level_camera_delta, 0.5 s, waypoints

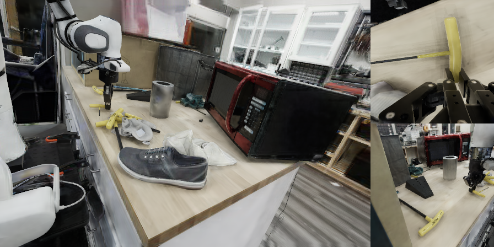R -294 293 767, -2 100 5, -27 -6 96, 13. Camera 313, 7 38 92, 98 -19 0

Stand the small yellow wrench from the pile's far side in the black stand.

R498502508500502500515
